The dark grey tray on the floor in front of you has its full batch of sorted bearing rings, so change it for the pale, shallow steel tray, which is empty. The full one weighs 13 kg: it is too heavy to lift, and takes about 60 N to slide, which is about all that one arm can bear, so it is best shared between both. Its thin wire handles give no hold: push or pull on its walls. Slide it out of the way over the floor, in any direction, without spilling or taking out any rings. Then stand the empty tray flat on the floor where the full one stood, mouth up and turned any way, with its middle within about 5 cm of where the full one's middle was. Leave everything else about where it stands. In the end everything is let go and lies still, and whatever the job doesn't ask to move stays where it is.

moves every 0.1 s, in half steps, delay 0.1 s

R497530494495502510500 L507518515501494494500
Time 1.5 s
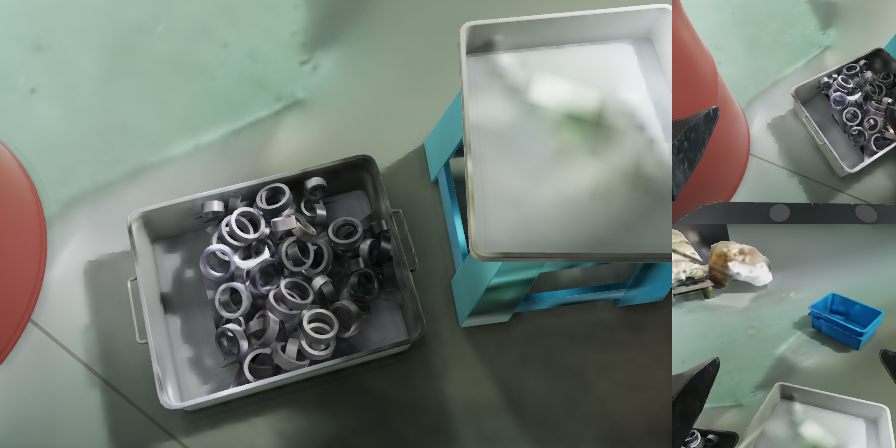C569 R583627345461526588591499540102e646638198 L398666286522558578596499474102e420635148

R495560489492504519500 L511534527501490488500
R490602481485508533500e479474444 L528562543500484480500e487494507
R486626475480508540500e477468444 L535580554498478476500e479492510
R479638470474508540495 L550596543495478473494
R475626471474508540495 L555592537495478471494
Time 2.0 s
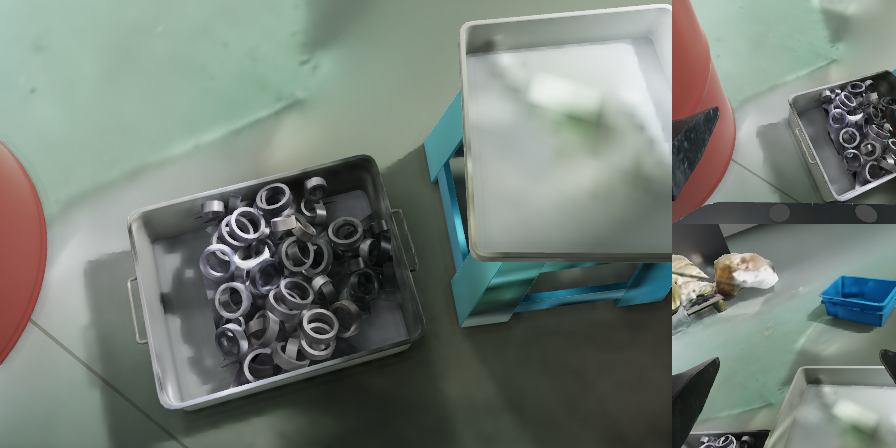C569 R581650341460525588590529533101e642636190 L403682297517555582598483492100e418637150

R468616473474506540494 L559588530493476471493e485510515
R466612475472506540500 L558586524491474473500e476496516
R458602476472506538500 L565586510486476475495
R450594477472506536500 L567580509486476475500
R436584478468504535494 L570572507486476477500e484522523
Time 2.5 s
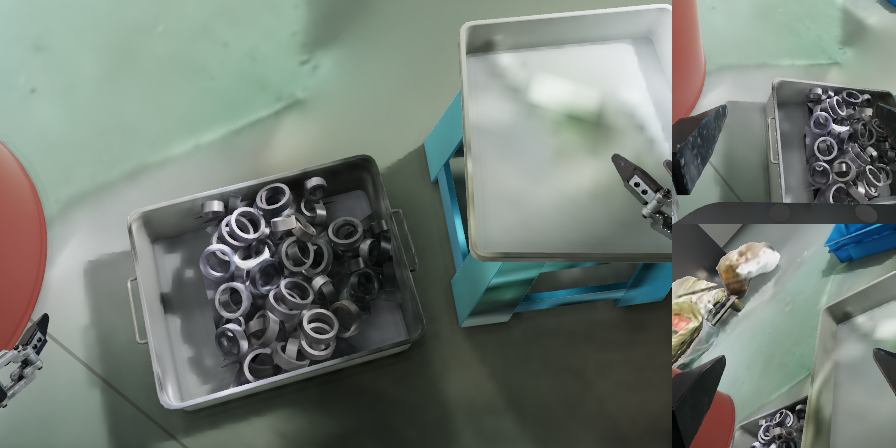C569 R571676335455530584575564517095e643637192 L416704302509559580590461519091e415643154

R426576477467502533494 L568568503486476479500e480520524
R412566475465502527493 L573568497484476478500
R402564474461502524495 L573562497484474478500
R384556473460500516494 L573554497484474480495
R380558472459500508495 L573552497484474482495
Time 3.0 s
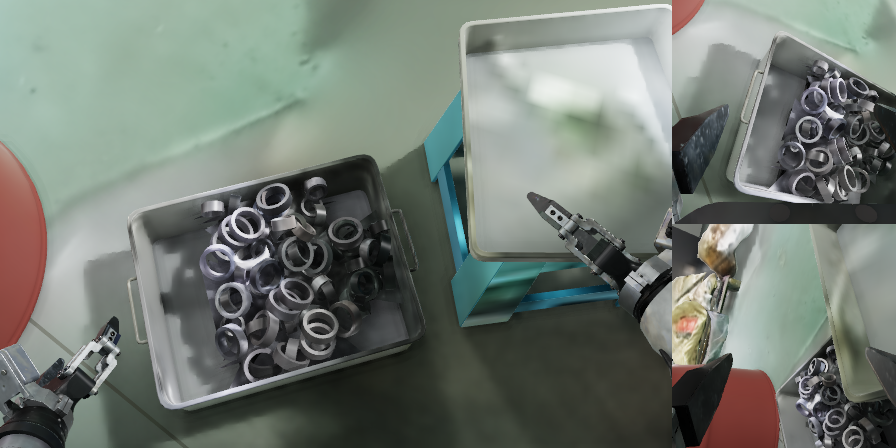C569 R550695329451547573558580487086e645647208 L431721301500570571574452547090e417655160

R380560470462500498500 L574548499484474482500
R386566471465502491500 L574544499482474482500
R396576472469504485500 L574538499481472484500
R408588473470506479500 L574536499483472484500
R429606469472510475500 L572534501483472484500
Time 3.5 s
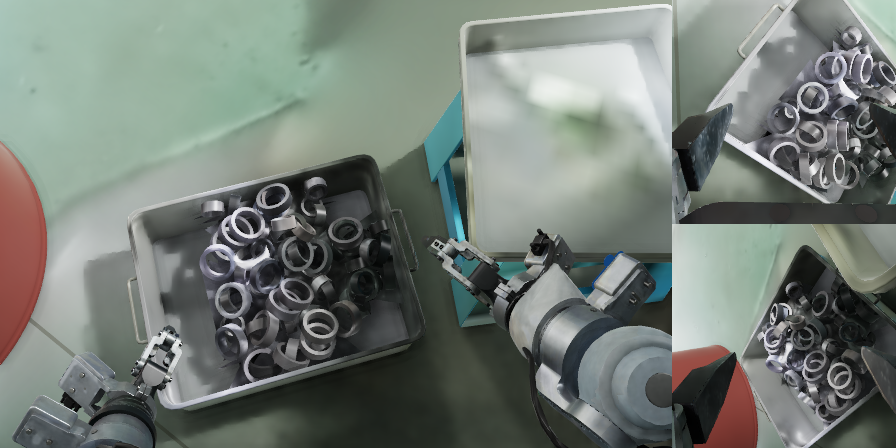C569 R526717321463575555566563458083e631676231 L447733299493582557550454573086e428675170

R443612470476510474500 L564536500481472488500
R457618468478510474500 L554544505483474488500
R464610474484510476500 L546552506485474489500
R468602477487506485500 L525566506487476491500
R470596479491504491500 L519574508489478489500
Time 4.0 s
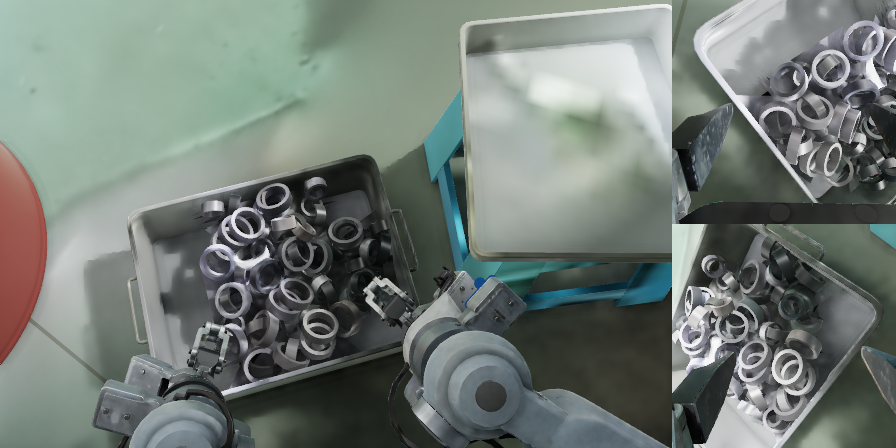C569 R515744315484588545572541444083e606695238 L459746299490590542526462589086e444690180

R481576486495506493500 L506564505491482493500e503516528
R481564484492504495500 L504548504492488495500e483510529
R489534491 L500524504496496498500
R498512496 L502508502
hold
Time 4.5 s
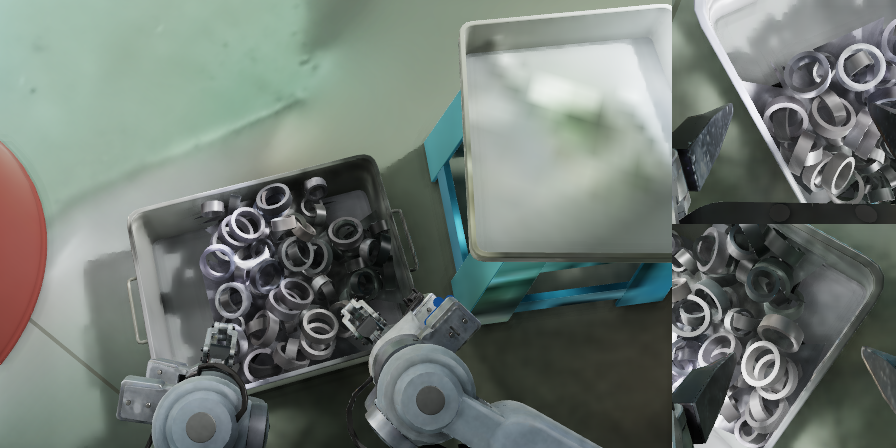C569 R512756313489590542571537440083e599698236 L460755300490593536515466593086e446693185

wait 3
R498528500 L500528500
R500554502 L502556500
R504570500 L505570494
R504568502 L505570494e485500509
R502556504 L500558500e476500516
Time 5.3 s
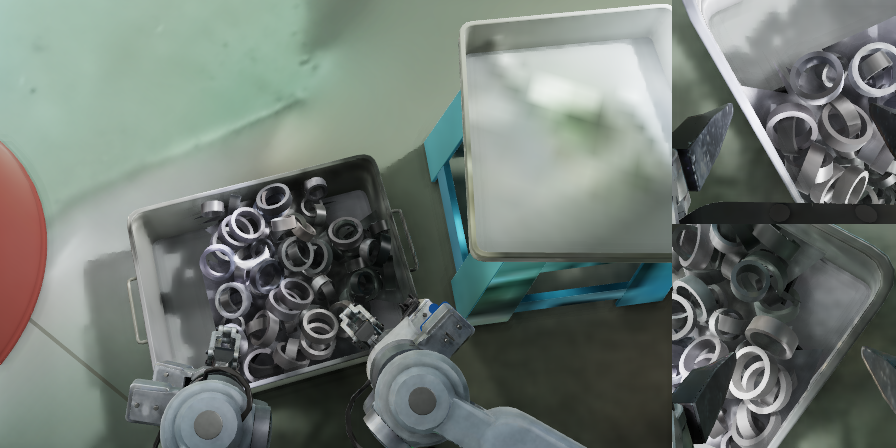C569 R512767314488590543571538441083e598698234 L460767301490593537515465593086e446693186

R501544506 L495546506
R499524512 L499524512
R498512516 L499512514
R495492528506500501500e502500522 L498494524504500500500e482502518
R495482534510500501500e508498523 L495482532508500501500e479500514
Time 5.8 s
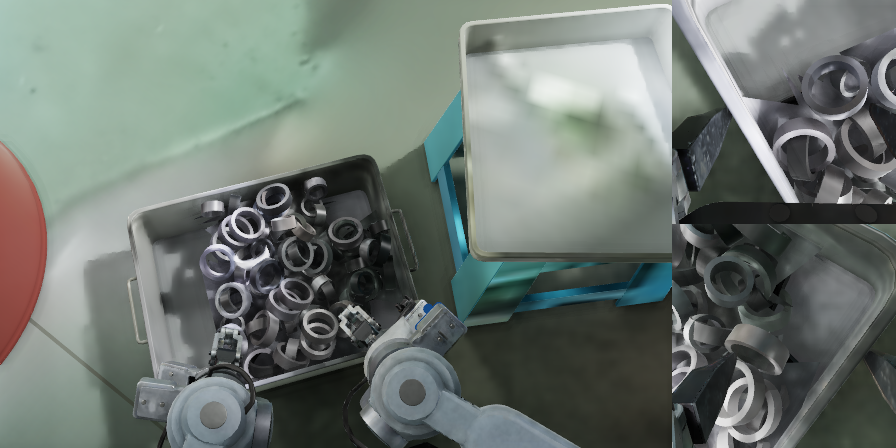C569 R512773316489590542571537440083e596699235 L459773303490593535515466593087e443694189

R494472544512500503500 L492474539512500503500
R493464556516502506500 L487466549516500504500
R492462562516502506500 L487464555516500504500
R491460567516502506500 L484462561518500504500
R491460571516502506514 L484462567518498504507e484504525
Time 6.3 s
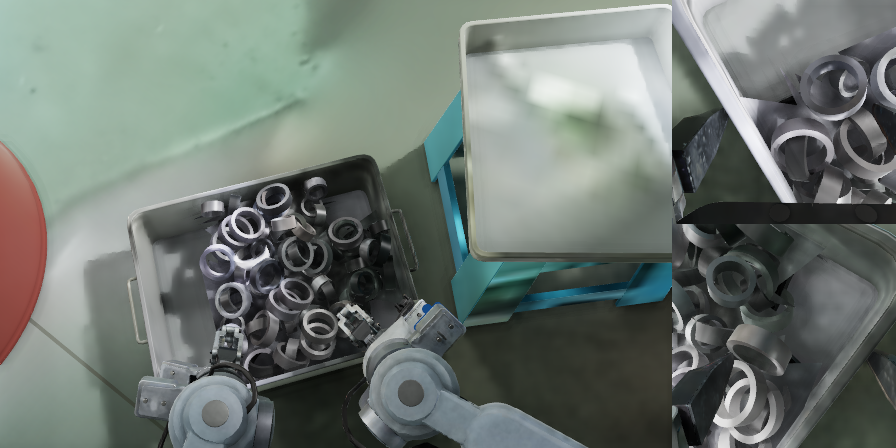C569 R511773317489590542571537440087e597699237 L459773303489593536515466593090e441694190

R491460577518502504500 L481462571518498502500e483506531
R500500500500500500495 L500500500500500500500
R500500500500500500487 L500500500500500500500
R500496500502500500489 L501498506
R498494504504500502495
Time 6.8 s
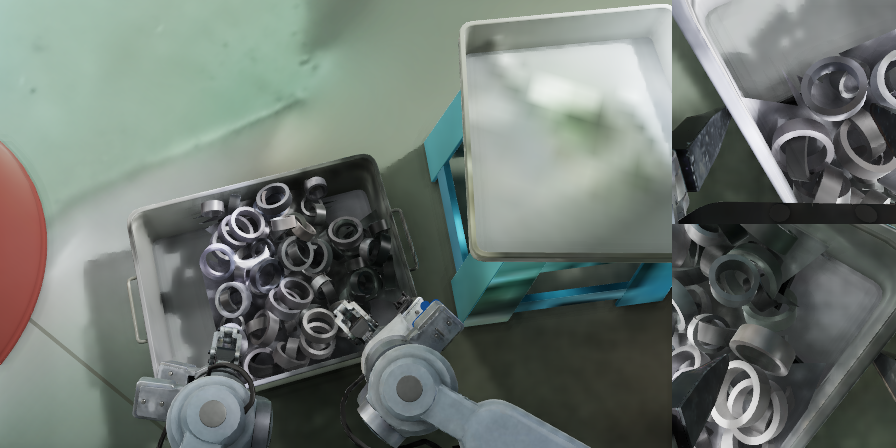C569 R511774317488590542571537441090e596699237 L459773303490593536514466593087e440693190

R497494506 L500496502
R495494508 L500496504
R497494508 L500496504
R497494508 L500496504
R500484524506500501500 L500488520506498501500
R504474539508498501500 L501480534510498503500
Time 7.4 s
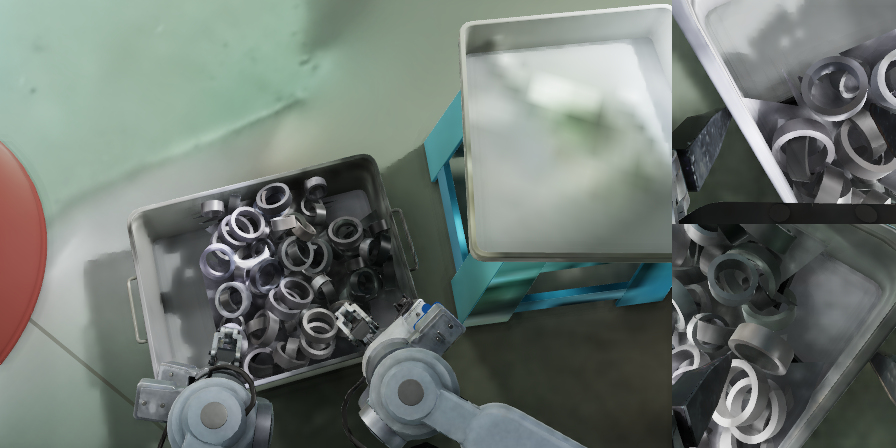C569 R511773317488590543571538441088e597699236 L459773303489593536514465593087e440693190

R501466550512498503500 L498472546512500503500
R500458560516502504500 L493464556516500502500
R500456566518502504500 L492462560518500502500
R499454574518504504500 L490460565518500502500
R496456578518504504500 L487460569518500502500e487506527
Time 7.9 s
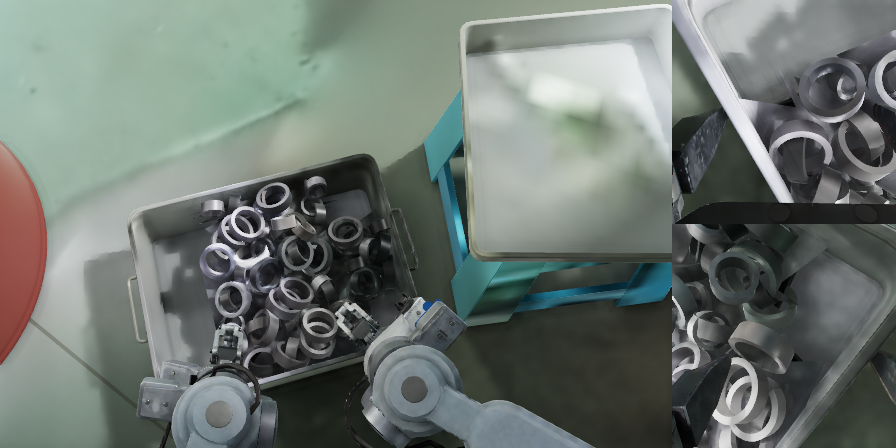C569 R511773318487589543572538442089e597698237 L459773304488592537514465593091e440694191

R496458578518504504500 L485460571516500502500e485506531
R500500500500500500507 L500500500500500500500
R500500500500500500500 L500500500
R502494498 L500496498
R502496498 L502496498
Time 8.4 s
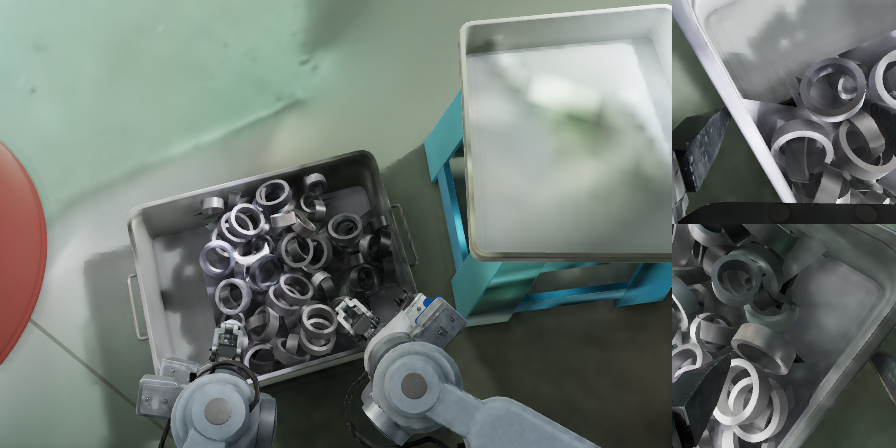C569 R511773318487589543572539442089e597698238 L459773304488592536514465593087e439694191

L502496500
hold
hold
R500492516502500500500 L498492516504500498500
R503486530504500498500 L497484532508498499500
R502478540508500499500 L494476542512498501500
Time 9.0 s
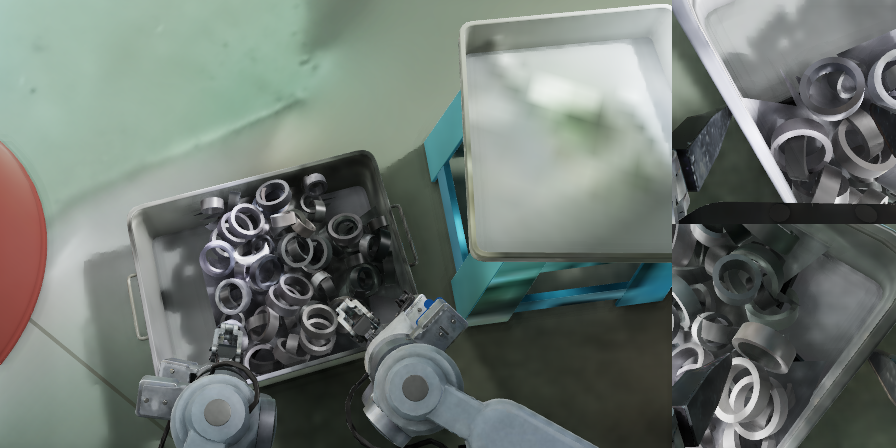C569 R511773318487589543572538442088e597698237 L459773304489592537513465593088e439694191

R501470550512502501500 L491468551516500502500
R499468556514502501500 L488466557516500502500
R498466562514504503500 L486464561516500502500
R497466568514504503500 L486464567516500504500
R497466570514504503500 L483464571516500504500
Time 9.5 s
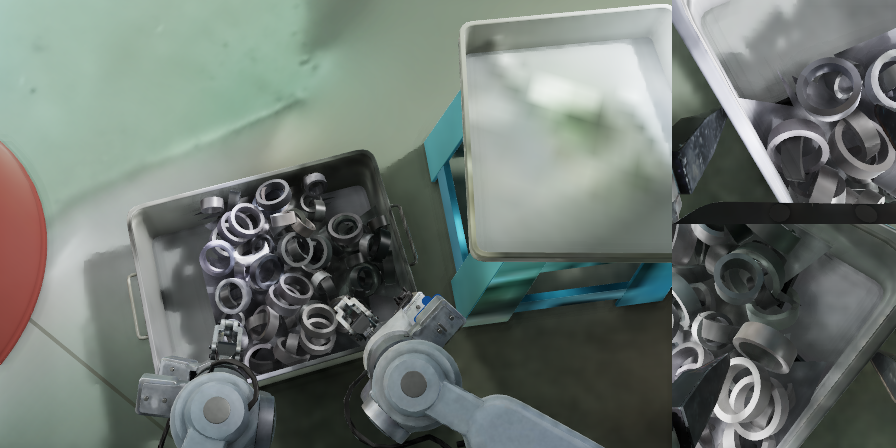C569 R510772319487589543572538442091e597698238 L459772305489592538513464592091e439694192

R500500500500500500500 L500500500500500500500
R500500500 L500500500
R502496498 L500496498
L500496500
hold
